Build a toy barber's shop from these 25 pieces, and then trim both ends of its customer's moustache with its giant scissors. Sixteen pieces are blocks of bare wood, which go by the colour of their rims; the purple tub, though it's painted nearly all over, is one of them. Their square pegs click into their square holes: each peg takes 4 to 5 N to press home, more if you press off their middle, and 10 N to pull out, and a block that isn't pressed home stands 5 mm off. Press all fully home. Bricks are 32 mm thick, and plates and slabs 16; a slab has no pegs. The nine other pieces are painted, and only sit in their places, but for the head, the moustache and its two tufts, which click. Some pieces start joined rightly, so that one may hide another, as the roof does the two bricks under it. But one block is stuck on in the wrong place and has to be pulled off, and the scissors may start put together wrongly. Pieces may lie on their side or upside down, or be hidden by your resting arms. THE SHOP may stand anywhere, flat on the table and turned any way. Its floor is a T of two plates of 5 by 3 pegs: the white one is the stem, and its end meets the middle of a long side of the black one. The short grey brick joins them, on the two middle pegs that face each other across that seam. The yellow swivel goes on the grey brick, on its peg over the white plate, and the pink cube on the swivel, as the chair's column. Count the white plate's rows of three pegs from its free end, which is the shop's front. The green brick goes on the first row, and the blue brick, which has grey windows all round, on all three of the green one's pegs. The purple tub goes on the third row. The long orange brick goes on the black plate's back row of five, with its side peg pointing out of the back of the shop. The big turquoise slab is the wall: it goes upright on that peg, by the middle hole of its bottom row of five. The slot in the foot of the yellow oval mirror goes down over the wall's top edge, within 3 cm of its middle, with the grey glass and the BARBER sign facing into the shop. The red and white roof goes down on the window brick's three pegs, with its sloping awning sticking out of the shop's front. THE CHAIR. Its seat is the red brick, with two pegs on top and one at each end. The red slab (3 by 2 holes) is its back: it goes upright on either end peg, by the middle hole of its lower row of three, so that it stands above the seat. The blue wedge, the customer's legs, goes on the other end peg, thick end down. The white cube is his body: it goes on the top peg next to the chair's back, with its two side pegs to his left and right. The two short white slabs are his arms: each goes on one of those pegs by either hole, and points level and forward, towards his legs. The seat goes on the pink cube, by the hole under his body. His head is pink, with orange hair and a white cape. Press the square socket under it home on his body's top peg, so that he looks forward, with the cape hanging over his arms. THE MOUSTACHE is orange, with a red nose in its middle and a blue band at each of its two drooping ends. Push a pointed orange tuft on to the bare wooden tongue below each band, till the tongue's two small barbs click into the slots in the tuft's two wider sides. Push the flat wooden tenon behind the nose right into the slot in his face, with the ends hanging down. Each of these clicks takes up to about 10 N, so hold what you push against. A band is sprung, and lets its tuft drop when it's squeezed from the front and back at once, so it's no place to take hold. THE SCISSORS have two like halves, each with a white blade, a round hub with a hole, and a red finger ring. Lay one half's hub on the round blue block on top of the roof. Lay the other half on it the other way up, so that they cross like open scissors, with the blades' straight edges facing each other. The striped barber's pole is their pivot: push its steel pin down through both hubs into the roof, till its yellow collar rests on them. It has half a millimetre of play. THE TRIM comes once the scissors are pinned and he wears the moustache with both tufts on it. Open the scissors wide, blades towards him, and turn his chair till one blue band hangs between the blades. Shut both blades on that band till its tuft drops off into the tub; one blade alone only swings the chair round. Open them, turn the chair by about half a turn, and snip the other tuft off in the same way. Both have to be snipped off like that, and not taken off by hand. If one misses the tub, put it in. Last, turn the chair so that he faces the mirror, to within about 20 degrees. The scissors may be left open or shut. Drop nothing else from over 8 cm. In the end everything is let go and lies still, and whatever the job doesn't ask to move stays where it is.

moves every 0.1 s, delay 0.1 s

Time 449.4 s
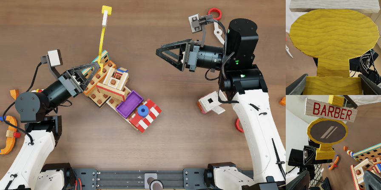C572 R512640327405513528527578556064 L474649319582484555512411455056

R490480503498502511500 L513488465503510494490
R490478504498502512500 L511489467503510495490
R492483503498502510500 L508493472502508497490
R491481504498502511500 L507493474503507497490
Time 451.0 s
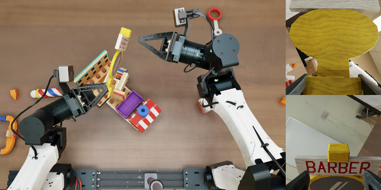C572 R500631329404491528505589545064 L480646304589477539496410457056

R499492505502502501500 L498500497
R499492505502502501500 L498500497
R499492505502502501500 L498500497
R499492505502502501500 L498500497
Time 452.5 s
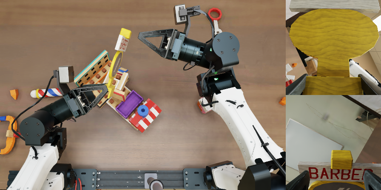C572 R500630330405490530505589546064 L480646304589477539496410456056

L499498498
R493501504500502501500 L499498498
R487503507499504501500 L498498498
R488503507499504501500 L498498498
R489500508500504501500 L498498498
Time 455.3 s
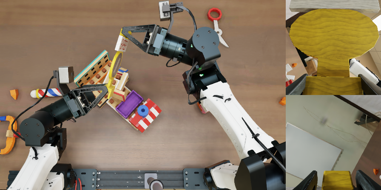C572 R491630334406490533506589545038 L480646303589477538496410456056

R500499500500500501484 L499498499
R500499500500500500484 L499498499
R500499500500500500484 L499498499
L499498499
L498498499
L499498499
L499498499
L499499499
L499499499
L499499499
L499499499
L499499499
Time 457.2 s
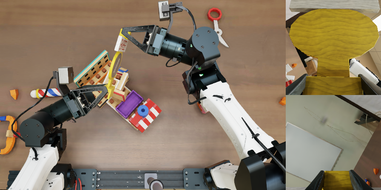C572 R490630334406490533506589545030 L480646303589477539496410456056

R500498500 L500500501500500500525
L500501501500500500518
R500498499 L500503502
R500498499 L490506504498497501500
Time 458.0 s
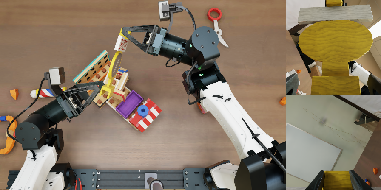C572 R490630334406491534507590544030 L475647305586476546501412453079

R500497499 L473512537497477509500
R500497499 L470517537496475512500
R500498499 L469525535494476514500
R500498499 L469531529492477517500
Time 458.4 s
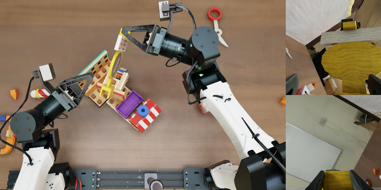C572 R490630334406490534507589544030 L468649313576483563517413455079

L470534524491478518500
L472536518490481519500
L473538513489483520500
R495499501505501499490 L473539508488486521500
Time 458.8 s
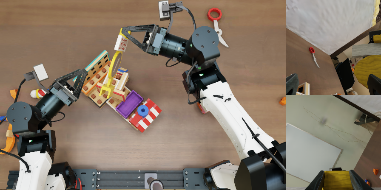C572 R490630335406490534507589544030 L461656319565496576537415464079

R490500504509503498490 L475539503488488522500
R483501507514506496490 L477539497488490522500
R479503510517509494490 L479539492487492522500
R477504512520511493490 L481536489487494521500
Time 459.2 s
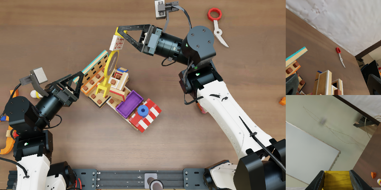C572 R487630335407490535509586550030 L453668320550518584561423480079

R478504513522513491490 L483533488487496520500
R478506514523514490490 L485529486488498517500
R478506513523515488490 L487525486489499515500
R478507513523515487490 L490519486490499513500
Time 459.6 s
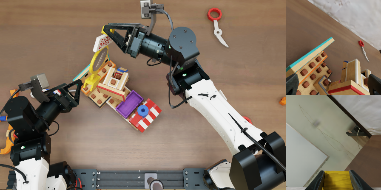C572 R479630338410489542521573565030 L448678317541535584575434491079

R479507512522514487490 L493514488492500511500
R479509511522514486490 L495508492494500507500
R480510510522514485490 L496504495496500504500
R480510507522514484490 L497500498
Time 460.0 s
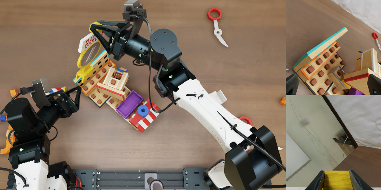C572 R472631340413490549534558574030 L446682314537544582581442495079

R480508506522513484490 L498497499
R481508505521513483490 L499495500
R481508505521513483490 L499495500
R484510504519512483490 L499494500
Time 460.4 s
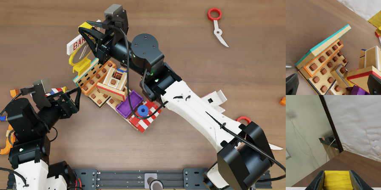C572 R464634340418492557551534579030 L446684313536547581582443497079

R485510503518511484490 L499494500
R489514503514510486490 L499494500
R492515503512508489490 L499494500
R494515503509506492490 L500494500
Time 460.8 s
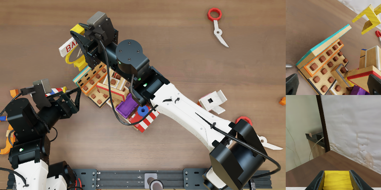C572 R458637340422495563562514577030 L446684313535547581582443497079

R497512503507504494490 L500494500
R498510502505503497490 L499494501
R498509500505502498490 L500494501
R497510499504501499490 L500494501
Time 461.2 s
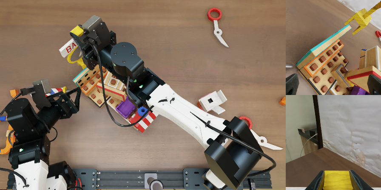C572 R458640341425496566566507575030 L446684313535547581582443497079

R496513498504500499490 L500494501
R497516498503500499490 L500494500
R498515498 L500494500
R498511497 L500496500
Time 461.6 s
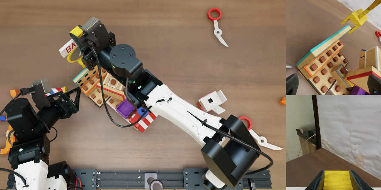C572 R457642342426496567567505575030 L446683314535547581582444497079

R498507497 L500498500
R498505497 L500498500
R499506497 L500498500
R499507497 L500498500
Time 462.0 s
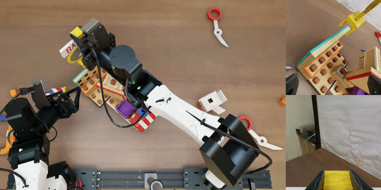C572 R457643342426495567567504574030 L446683314535547581582444497079

R499507497 L500498500
R499507497 L500498500
R499507497 L501498499
R499507497
R499506497
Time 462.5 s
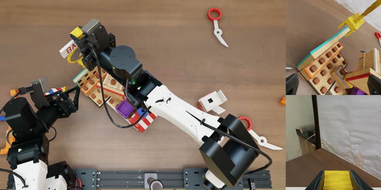C572 R457643342426495567567504574030 L445682314535546581582443497079

R499504498
R499502499
hold
hold
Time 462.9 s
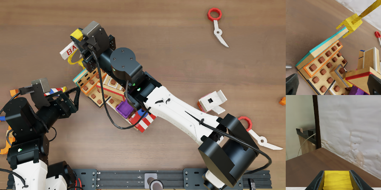C572 R457644341425495566566503575030 L446682313535547581582443497079

hold
hold
R499506500
R499509500499500499490
R498512500
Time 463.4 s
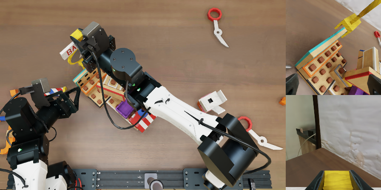C572 R457644341425494566566503575030 L446682313536547581582443497079

R498511500500500498490
R499509501
R499507501
R500506501500501499490
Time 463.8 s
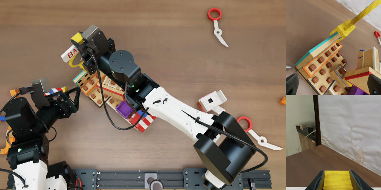C572 R456649341425497566566502575030 L446682313536547581582443497079

R499507500
R500505500
R500503500
hold
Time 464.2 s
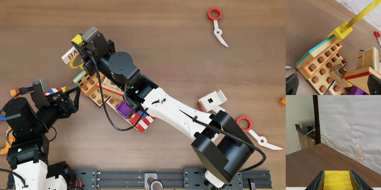C572 R456651341425498567567502575030 L446682313536547581582443497079

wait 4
R500503500
R500505500
R500505500
R499503501
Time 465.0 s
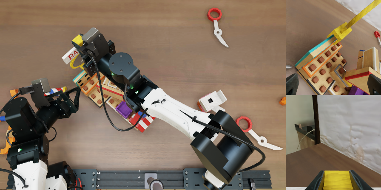C572 R456652341426497567567502574030 L446682313536547581582443497079

R500501500
R500499500
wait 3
R500500500
R500501500
R500502500501500500490
R500504500
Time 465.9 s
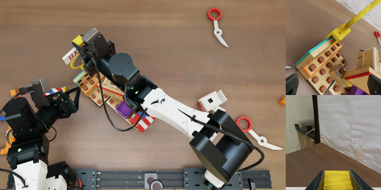C572 R456652341426497567567502574030 L446682313536547581582443497079

R499506500
R499508501
R499508501
R500508500
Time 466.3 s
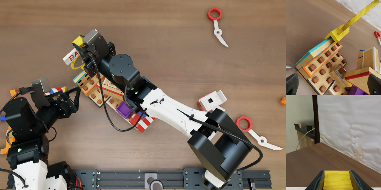C572 R456654341426497567567501574030 L446682313536547581582443497079

R499509500
R499512500
R498514501
R499517501
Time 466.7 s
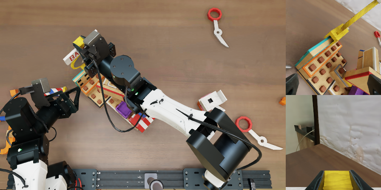C572 R456654341426495567567501574030 L446682313536547581582443497079

R498517502
R498517502498500497490
R498517502497500497490
R498517502497500497490
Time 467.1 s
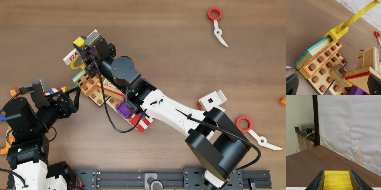C572 R456654341426493567567501574030 L446682313536547581582443497079

R498517502497500497490
R498517502497500497490
R498517502497500497490
R498517502497500497490
R499517502497500496490
R499517502497500496490
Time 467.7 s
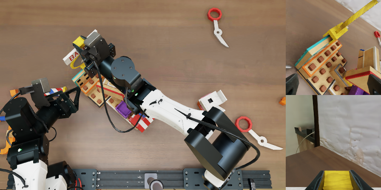C572 R456654341426492567567501574030 L446682313536547581582443497079

R499516501496500496490
R499516501496500496490
R499516501496500496490
R500494500499500498490
R500471499501500500490
R500467499501501498490
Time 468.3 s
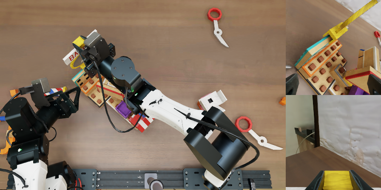C572 R456654341426492567567501574030 L446682313536547581582443497079

R501463498501502497490
R503460496502502497490
R505457494503503498490
R507462496503502500490
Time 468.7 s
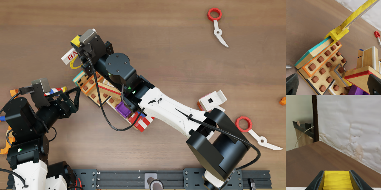C572 R454654342426499568568499574030 L446682313536547581582443497079

R507467497503501503490
R507470498503500504490
R507472498503500505490
R506475498503500505490
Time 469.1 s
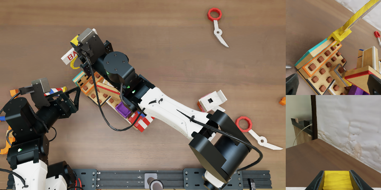C572 R454653342427502568568497573030 L446682313536547581582443497079

R506475497503500505490
R505478497503499505490
R505481498503499505490
R505481498503499505490
R505481498502499505490
R504481498502499505490
R505481498502499505490
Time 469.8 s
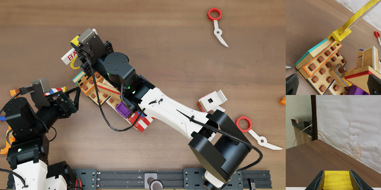C572 R454653342427501568568497573030 L446682313536547581582443497079

R505481498502499505490
R504481498502499505490
R504481499502499504490
R504481499502499504490
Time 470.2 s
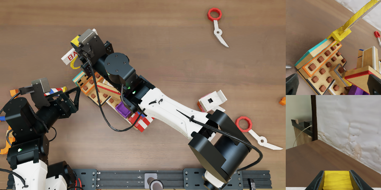C572 R454653341427500568568497573030 L446682313536547581582443497079

R504481499502499504490
R504481499502499504490
R504481499502499504490
R504481499502499504490
R504481498502499504490
R503482498502500504490
R503482497502500504490
R503482497502500504490
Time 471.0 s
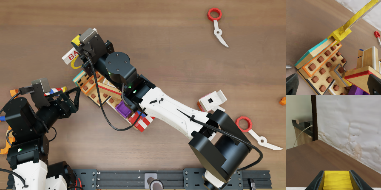C572 R455653342427500568568498573030 L446682313536547581582443497079

R503482497502500504490
R505477496503499507490
R507472495504498509490
R507473495504498509490
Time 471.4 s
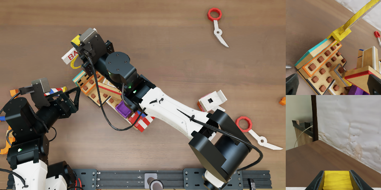C572 R455653342427500568568499573030 L446682313536547581582443497079

R506474495504499507490
R505476495503499506490
R504479495503499505490
R503485496502500504490
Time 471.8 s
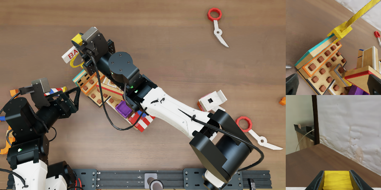C572 R455651342426496567567501574030 L446682313536547581582443497079

R503489497502500503490
R502493498501500502490
R501496499
R501498499501500501490
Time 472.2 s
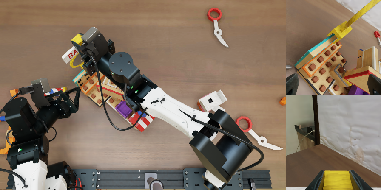C572 R455651342426496567567501574030 L446682313536547581582443497079

R500501500500500500490
R499504500
R499504501
R499503501
R499504501
R499503501
R499503501
R499503500
R499503501
R499504501
R499504501
R499503501
R499503501
R499503501
R499503501
R499503500
R499503500
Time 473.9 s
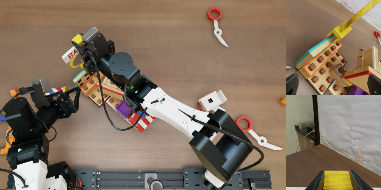C572 R455651342426496567567501574030 L446682313536547581582443497079

hold
hold
hold
R500502500
R501501499
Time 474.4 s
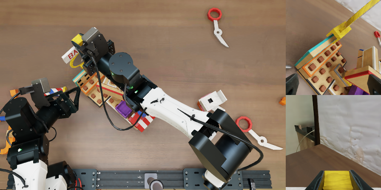C572 R455652342426496567567501574030 L446682313536547581582443497079

R501502499
R502501499
R501502499
R501503500
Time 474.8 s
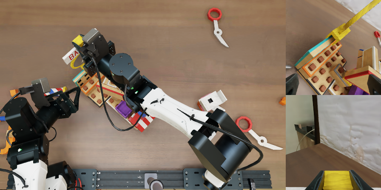C572 R456653341426496567567501574030 L446682313536547581582443497079

R500504500
R500506500
R500507500
R500508500
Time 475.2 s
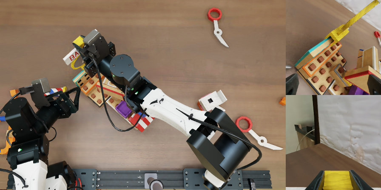C572 R456654341426495567567501574030 L446682313536547581582443497079

R500510500
R500511500
R500508500
R500505500
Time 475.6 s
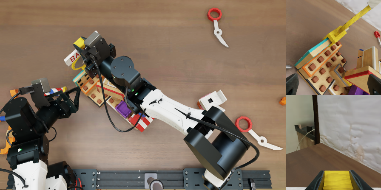C572 R456656341426495567567501574030 L446682313536547581582443497079

R500504500
R500503500
R500503500
R500503500
R500503500
R500503500
R500503500
R500503500
R500503500
R500502500
R500502500
R500502500500500500514
R500502500500500500512
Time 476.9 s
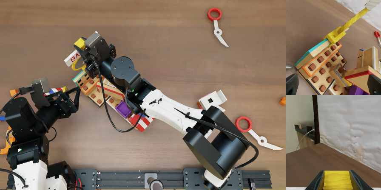C572 R456656341426495567567501574030 L446682313536547581582443497079

R500502500500500500510
hold
R512491489501500501500
R524480478503500503500
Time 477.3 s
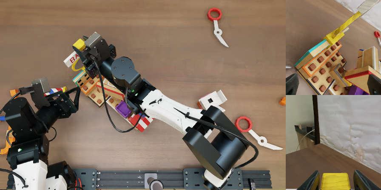C572 R456657341426495567567501574041 L446682313536547581582443497079

R536484484498503501500
R541478494495505502500
R536483504493506501500
R533492515490507500500
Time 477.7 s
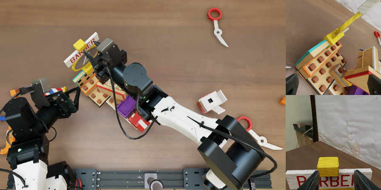C572 R464656337427496568568502573041 L446682313536547581582443497079

R529496522487508499500
R530491527487509500500
R521483519491507501500
R524479517492507503500
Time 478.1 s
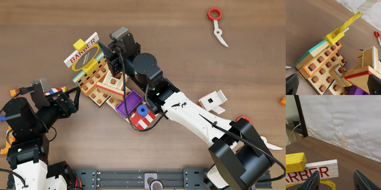C572 R476657346435506576576510565041 L446682313536547581582443497079

R528482517490508503500
R532483520489509502500
R539482522488511503500
R540482519487511503500
